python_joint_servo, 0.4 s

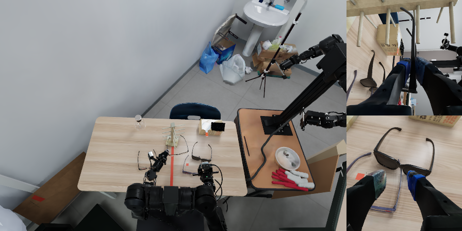R joints -34 24 4 110 16 0 -16, 258 -218 140, 85 4 -52, 12 -99 11, 25. L joints 12 -2 8 95 -80 -7 20, 327 25 192, 87 -49 -9, 2 -15 99, 4. Camera -117 7 1362, 53 -1 -85, 3 -100 3
right.servo_j([-0.591, 0.422, 0.067, 1.920, 0.277, -0.001, -0.274])
right.gripper.move(0.025)
left.servo_j([0.216, -0.032, 0.147, 1.651, -1.396, -0.123, 0.343])
left.gripper.move(0.004)

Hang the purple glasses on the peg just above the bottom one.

right.servo_j([-0.518, 0.360, 0.057, 1.831, 0.327, -0.046, -0.346])
right.gripper.move(0.024)
left.servo_j([0.132, -0.035, 0.149, 1.338, -1.395, -0.336, 0.318])
left.gripper.move(0.000)
